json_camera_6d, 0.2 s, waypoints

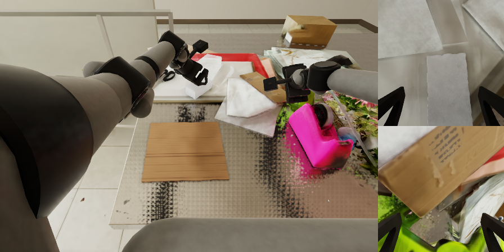R 385 -142 716, 20 11 97, -7 -99 12, 88. L 34 -194 754, 46 21 86, 69 53 -50, 84. Base. Camera 482, 0 -69 -72
{"right": {"position": [0.385, -0.142, 0.716], "rotation": [-0.977, 0.091, 0.194, -0.068, -0.990, 0.124], "gripper": 0.088}, "left": {"position": [0.034, -0.194, 0.754], "rotation": [0.559, -0.823, -0.103, 0.689, 0.530, -0.495], "gripper": 0.084}, "base": [0.000, 0.000, 0.000]}

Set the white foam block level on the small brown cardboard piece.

{"right": {"position": [0.386, -0.138, 0.723], "rotation": [-0.979, 0.083, 0.186, -0.058, -0.989, 0.134], "gripper": 0.090}, "left": {"position": [0.035, -0.183, 0.765], "rotation": [0.562, -0.820, -0.107, 0.684, 0.534, -0.497], "gripper": 0.085}, "base": [0.000, 0.000, 0.000]}
